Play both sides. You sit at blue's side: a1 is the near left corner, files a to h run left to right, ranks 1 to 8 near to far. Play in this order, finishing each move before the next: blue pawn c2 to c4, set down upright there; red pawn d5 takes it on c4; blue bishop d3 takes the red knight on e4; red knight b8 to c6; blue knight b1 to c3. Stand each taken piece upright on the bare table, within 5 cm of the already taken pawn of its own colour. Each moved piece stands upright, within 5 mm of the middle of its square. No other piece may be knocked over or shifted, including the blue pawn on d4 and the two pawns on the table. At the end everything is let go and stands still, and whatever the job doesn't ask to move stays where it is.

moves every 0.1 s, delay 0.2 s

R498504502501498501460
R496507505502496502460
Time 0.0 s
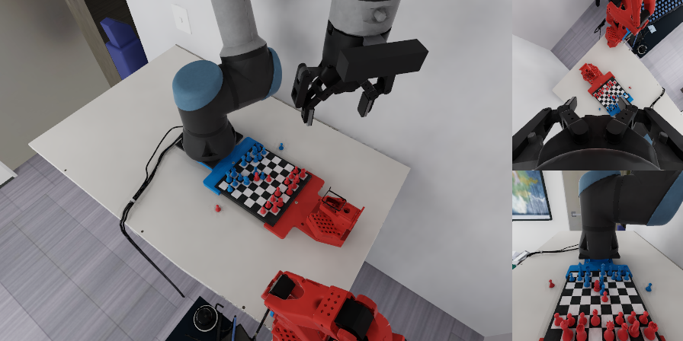C557 R532591335501600496402500480085

R490518511505489506460
R484528518508483509490
R476542527512475514460
R470554534515468518460
R465564540518463521470
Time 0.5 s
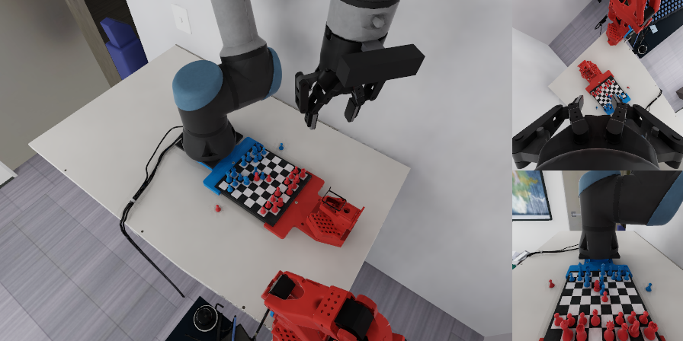C557 R530595338496600499405496470046

R461570543519460522471
R460573545520459523482
R459575546520458523495
R459576546520458523500
R459577546520459523500
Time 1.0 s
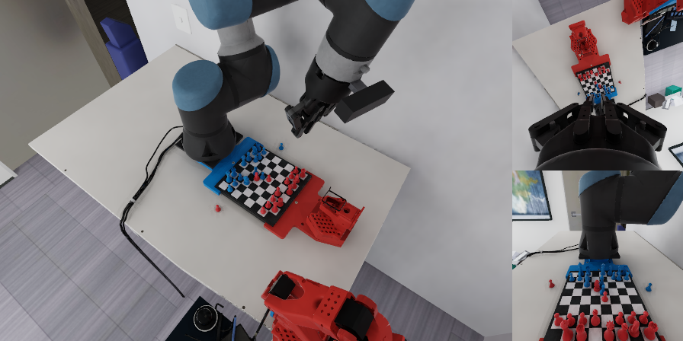C557 R519614349473596510426486435016

R460577545520460523500
R461578545519460522500
R462578543518462521500
R463578542517464520500
R467571537515469518500
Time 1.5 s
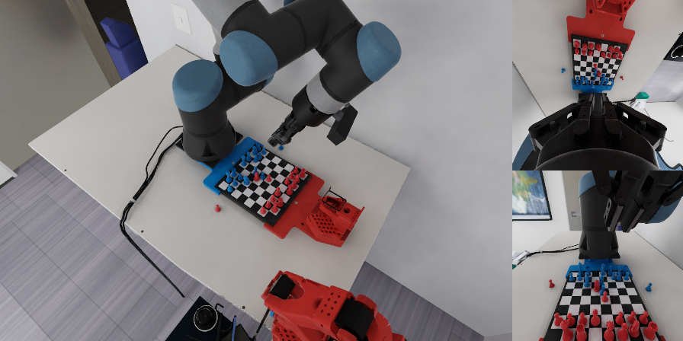C557 R508637362447584511463488408016

R471565533513473515500
R477551525510480511500
R483539519507486508500
R488525513504491505500
R492515508503495504500
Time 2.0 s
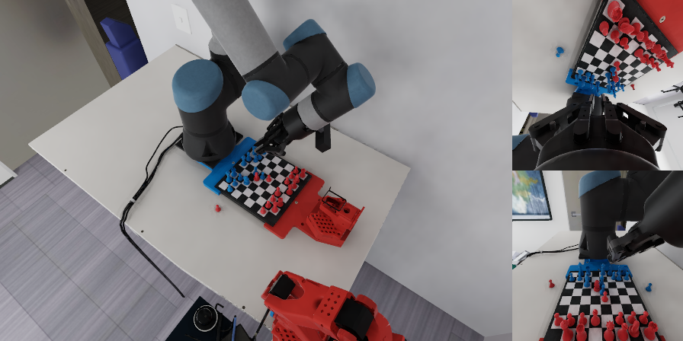C557 R500656371432573504492498400016

R494508505502497502500
R496504504
R497503503
R497502503
R497502502
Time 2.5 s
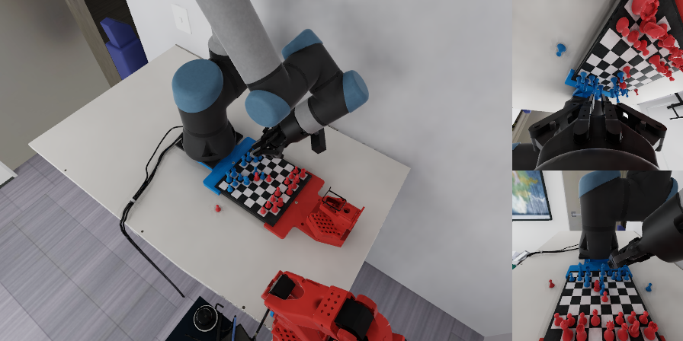C557 R499660373430572502496500400016

R498501502
hold
hold
hold
hold
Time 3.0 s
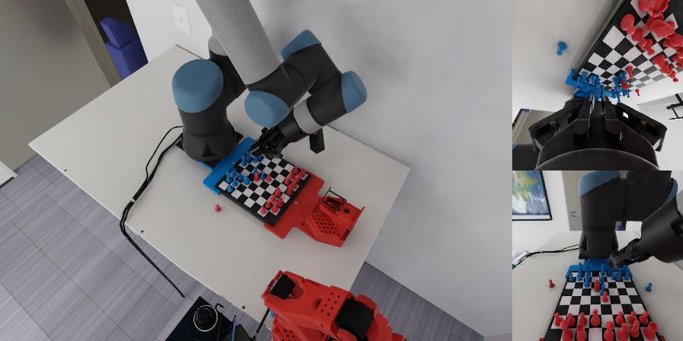C557 R498660373430571502497500400016

hold
R500501499
R500503499
R500507499
R500510499
R500513499
R500514499
R500512499
R500510499
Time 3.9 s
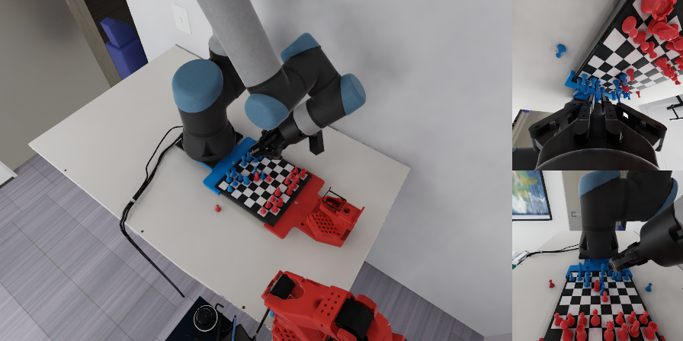C557 R498663373430571502497500400016

R500507499
R500505499
R500503499
R500502499
R500500499499501500484
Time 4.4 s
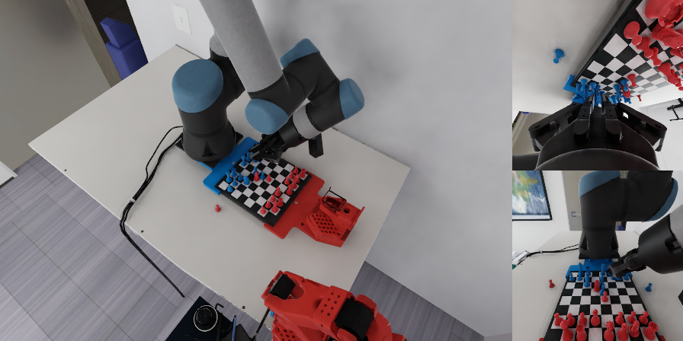C557 R498665373430571502497500400016

R500499498499501500484
R499499499499501500484
R499499499
R500499499500500500494
R500499499500500500493
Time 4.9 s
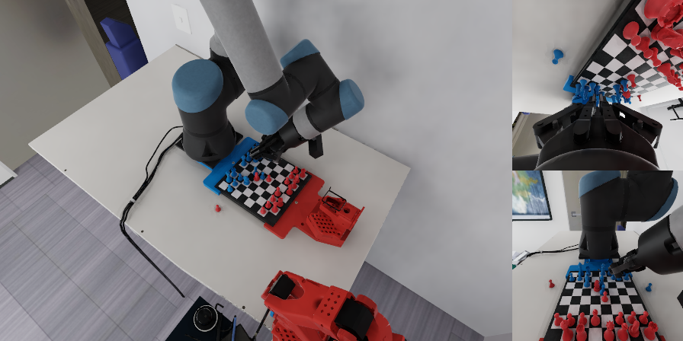C557 R498665373430571502496500400007

R500499499500500500493
R500495497
R501491496
R508488489
R515487483
R522492478
R528498474
R524504478
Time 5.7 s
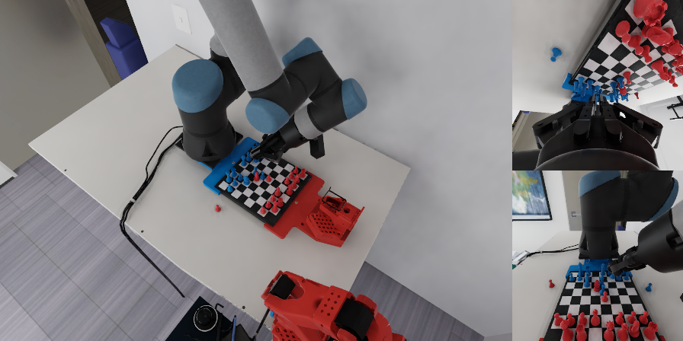C557 R499663371430571503496500400007

R520508482
R513508488
R508507493
R505505496
R503503498
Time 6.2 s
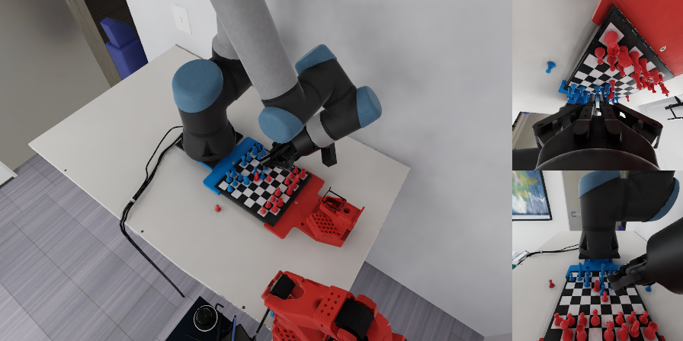C557 R506664365430571503496500400007

R503502498
R502501499
R502501499
hold
hold
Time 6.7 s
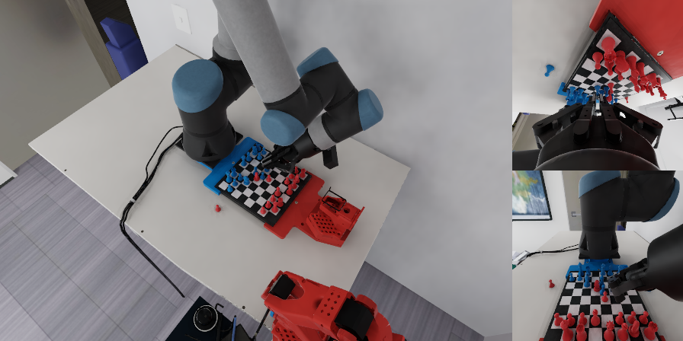C557 R506665365430571503496500400007

hold
hold
hold
R500500501500500500514
R500500500500500500509
R500498500500501499509
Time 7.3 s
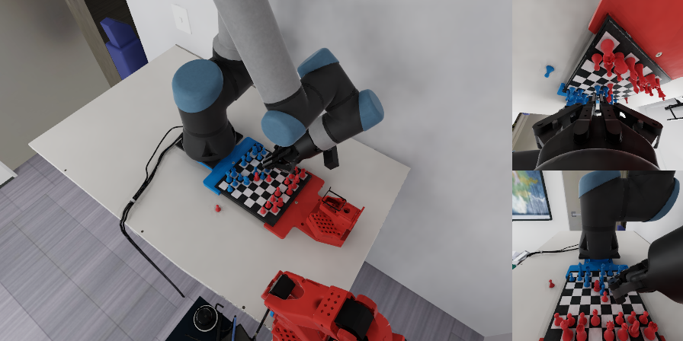C557 R507665365430571503496500400007

R500496500499501498509
R500496500498504492500
R500496500498508487500
R500497500496513479500
R500498500495517472500
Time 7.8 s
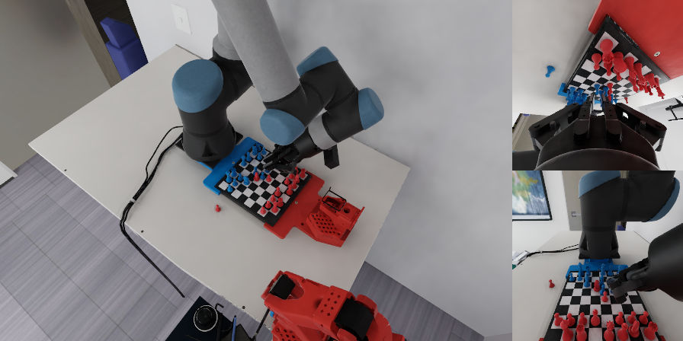C557 R507664365433574503494499400016

R500499500495518470500
R500500500495518470500
R500501500495514475500
R500502500496511480500
R500502500497507487500
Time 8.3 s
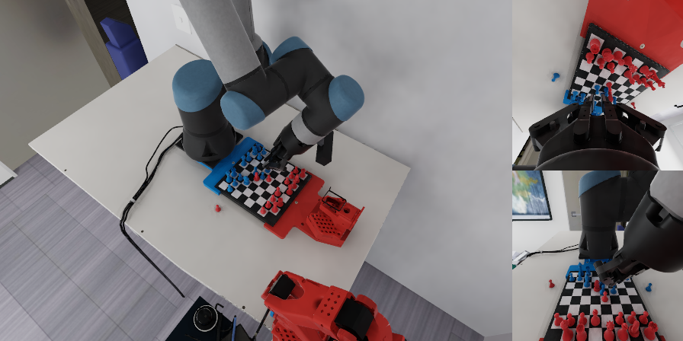C557 R507663365454589509479499402016

R500501500498505492500
R500501500499503496500
hold
hold
hold
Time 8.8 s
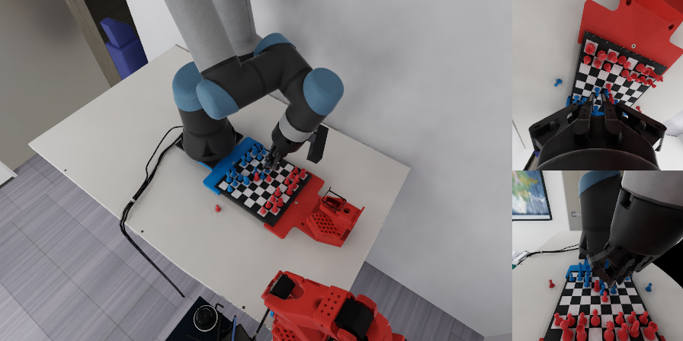C557 R507664364468594509471500404016

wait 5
R500502501
R499505501
R499507501
R500510501
R500509501
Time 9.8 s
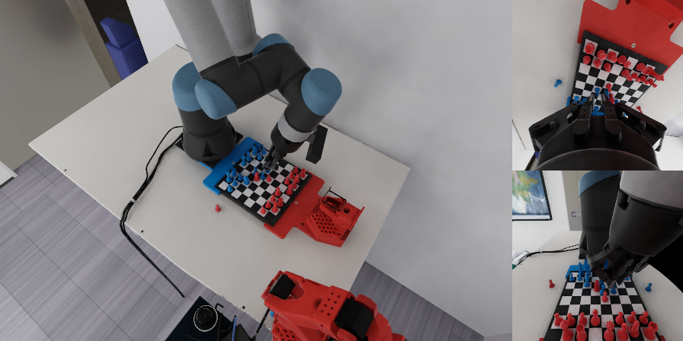C557 R507664365468594509470499405016

R500507500
R500505500
R500503500
R500501501501500501484
R500499501501500501484
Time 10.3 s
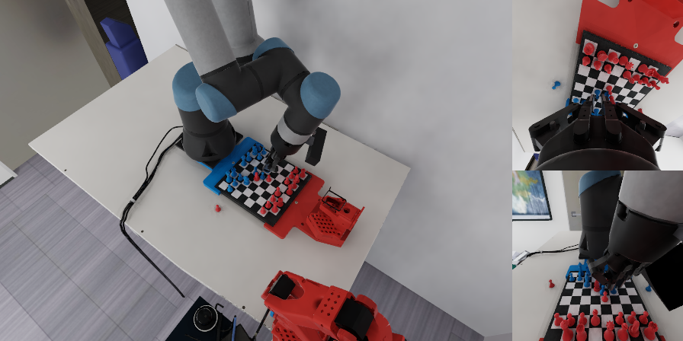C557 R507666365468594509470499405016

R500499501501500501484
hold
R500498500500499500494
R500498499500499500493
R500498499500499500493
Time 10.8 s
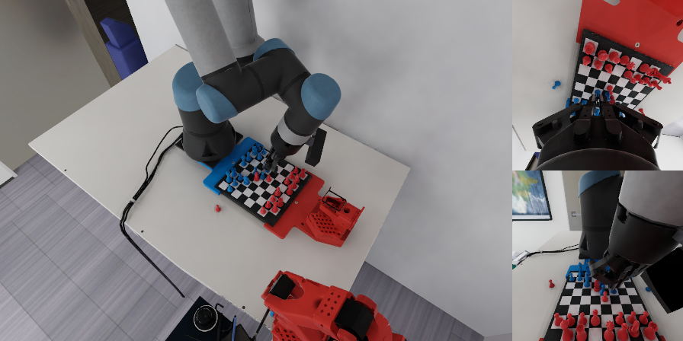C557 R507667365468594510470500405007

hold
hold
hold
hold
hold
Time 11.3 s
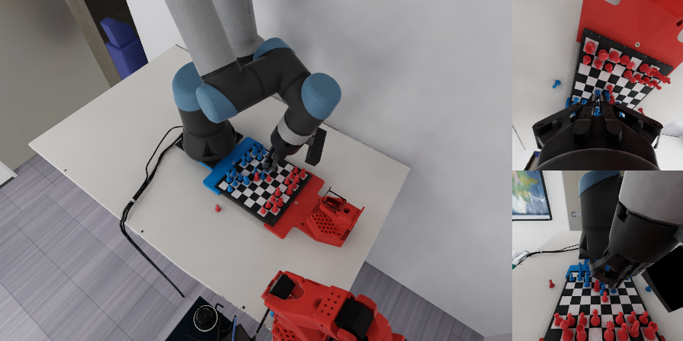C557 R507666365468594510471500404007

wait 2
R502496502
R504491504500501500493
R513489514500503500493
R522489524500504500493
R535496537500506500493
R544503547500507500493
R543512546500507500493
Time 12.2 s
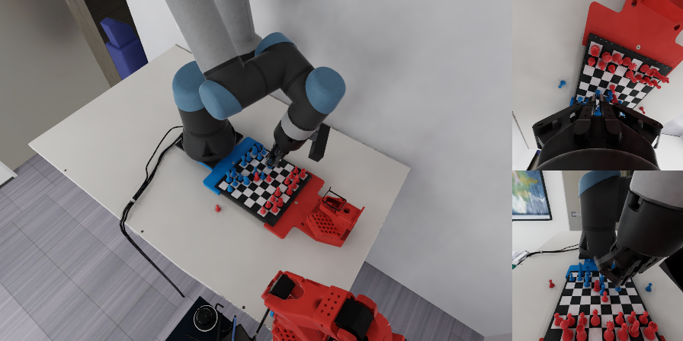C557 R511664368468594510469500405007

R538519542500507500493
R527521530500505500493
R517522520500503500493
R509517511
R504513506
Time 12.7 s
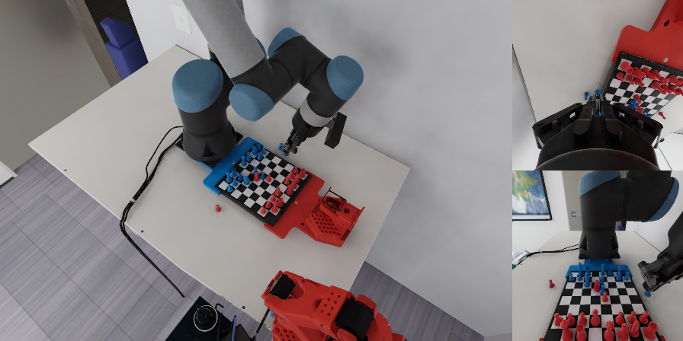C557 R522668380469594512463500407007

R501508503
R500505502
R499504502
R499503502
R498502502
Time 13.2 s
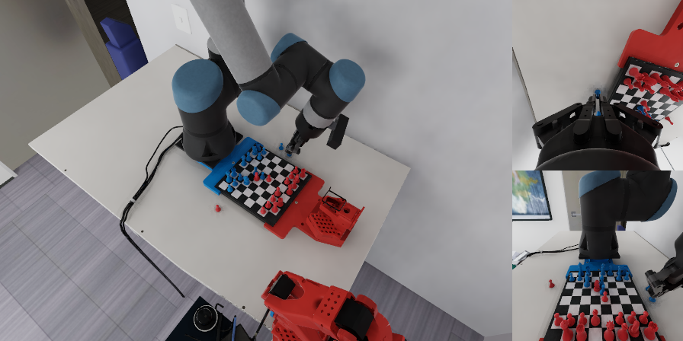C557 R523670381469594512463500407007

R499501501
hold
hold
hold
hold
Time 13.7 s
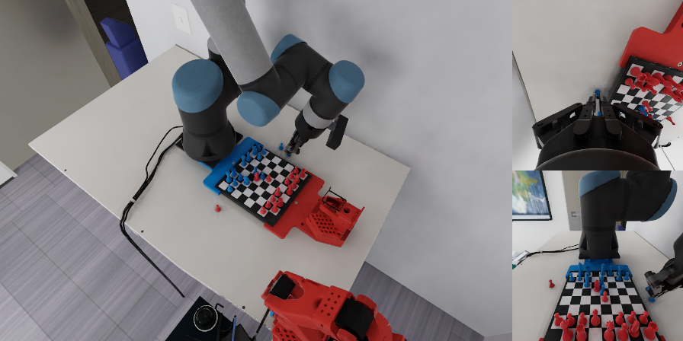C557 R523671381469594512463500407007

R500500500500500500514
R500500500500500500509
R499494499500500500509
R499488499500500500509
R494477490500501500500
R489469481500502500500
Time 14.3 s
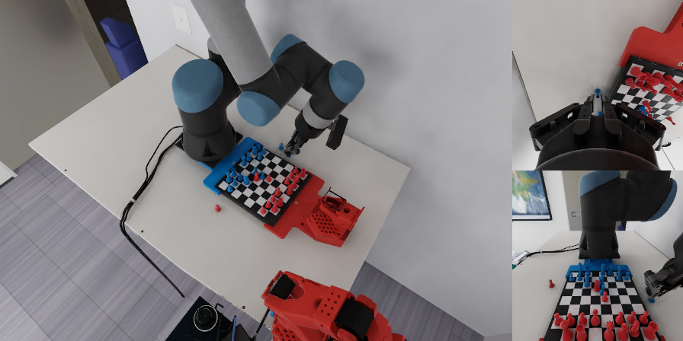C557 R522670382469594513463500407017

R479469463499504499500
R470473448499505499500
R464481439499506499500
R460488435500507500500
R465493445500506500500
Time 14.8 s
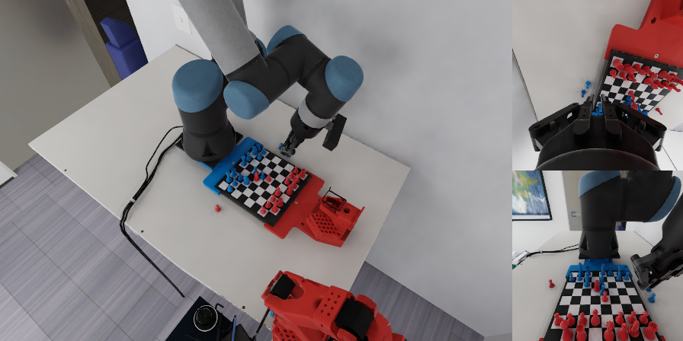C557 R517662372469594513460500409016

R471497456500505500500
R480498471500503500500
R488499483
R493499491
R497500495
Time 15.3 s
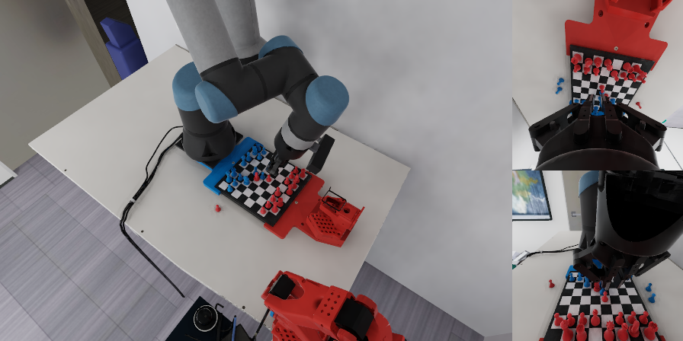C557 R509661359470594515455500411016

R498500497
R499500498
hold
hold
hold
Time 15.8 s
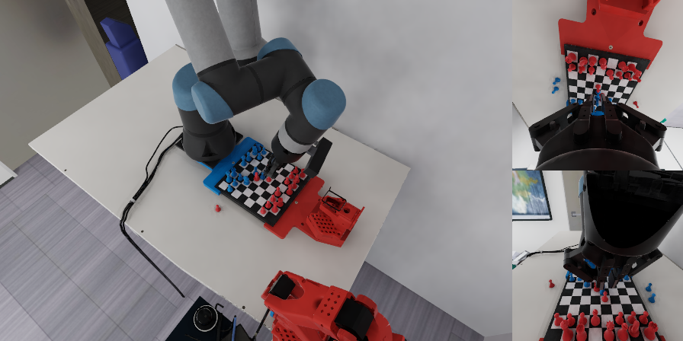C557 R508661358470594515455500411016

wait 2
R501503500
R501506500
R501511500
R500515501
R500517501
R500516501
R500513501
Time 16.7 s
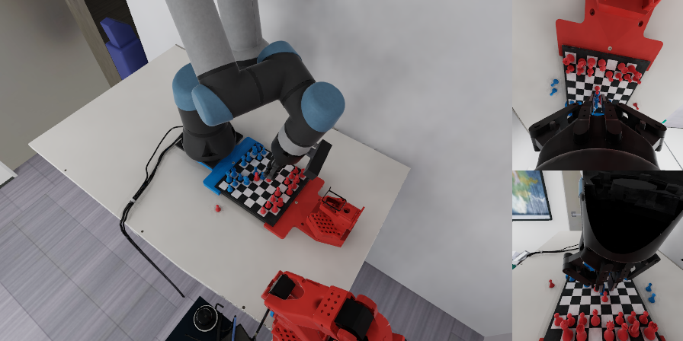C557 R508663357470594515455500411016

R500510501
R500506501
R500504501
R500501501500500500484
R500499501500500500484
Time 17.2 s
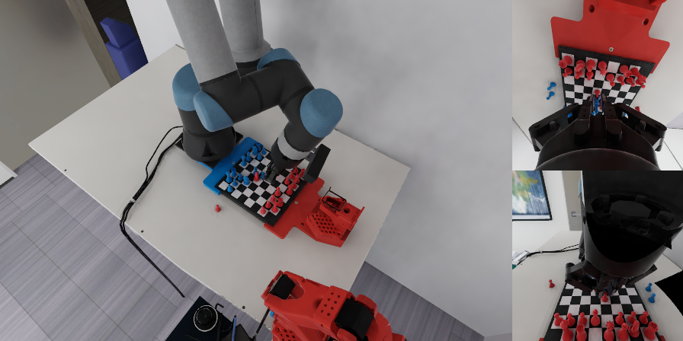C557 R508666357470594515455500411016

R500499501500500500484
hold
R500499501500500500493
R500499501500500500492
R501495500500500500492
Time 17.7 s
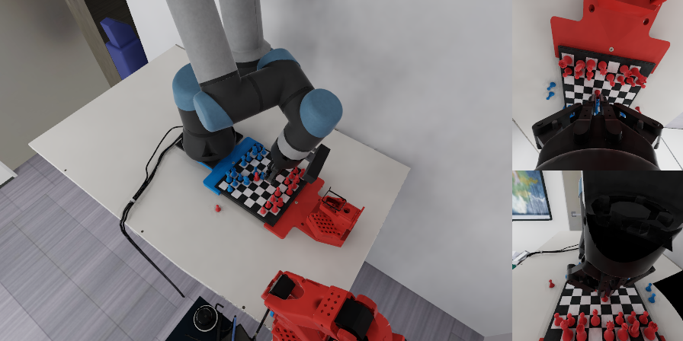C557 R508666357471594515455500411008

R501490500
R501484503500499500492
R501478506500498500492
R499483515500495500492
R498490523500492500492
R498500522500492500492
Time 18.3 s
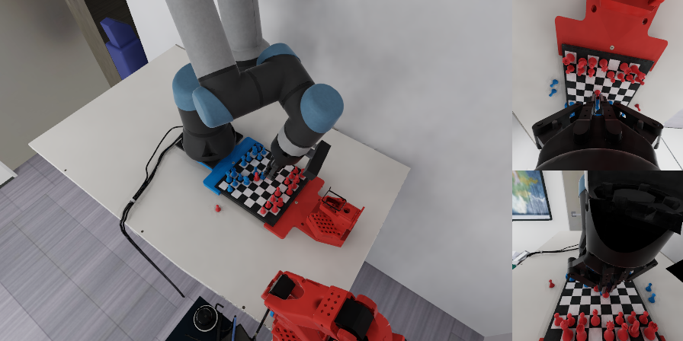C557 R508663358470594515455500411008

R498508520500493500492
R499513514500495500492
R499514509500497500492
R500512505
R500509502
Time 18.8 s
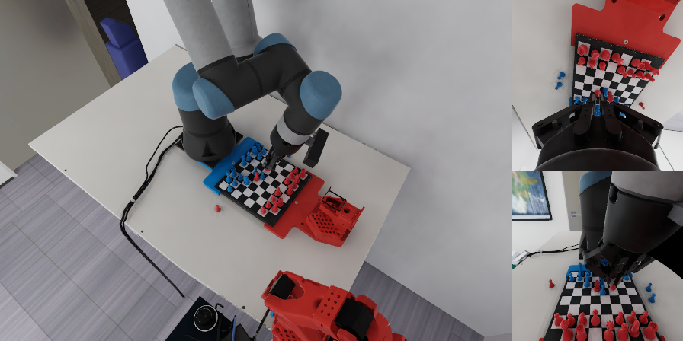C557 R507663364469594513461500408008

R500506501
R500503501
hold
hold
hold
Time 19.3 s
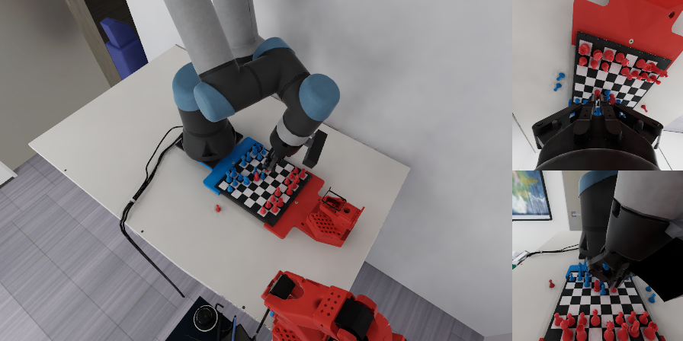C557 R507666365469594512462500407008

R500501500500500500514
R500500500500500500508
R500495500500501500508
R500489499500501500508
R498484498501508501500
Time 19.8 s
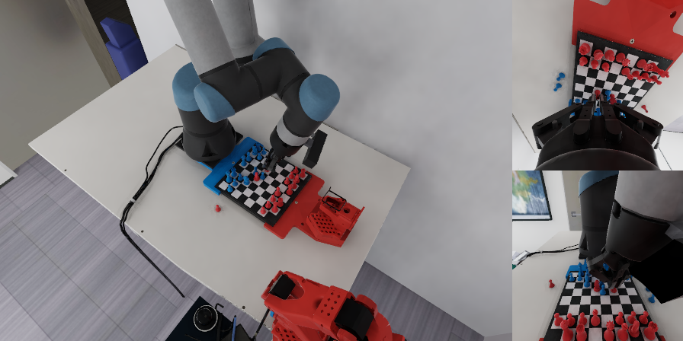C557 R507666365469594512462500407012

R497480496502514501500
R494483493504526502500
R492488490505535503500
R489492488506545504500
R488495486507552505500
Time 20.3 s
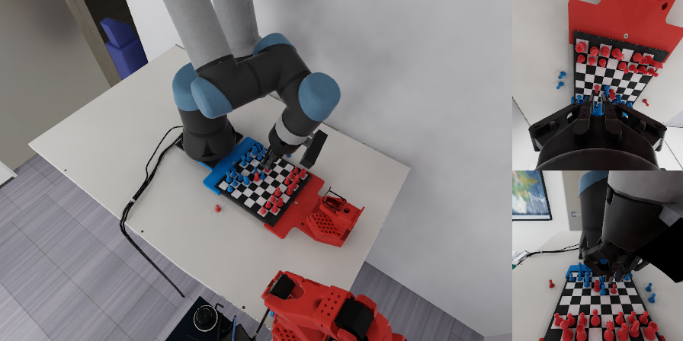C557 R506662365469594518453501412016

R487497485508556506500
R486497485508558506500
R487498486508554505500
R488498487507549505500
R491498489505539504500
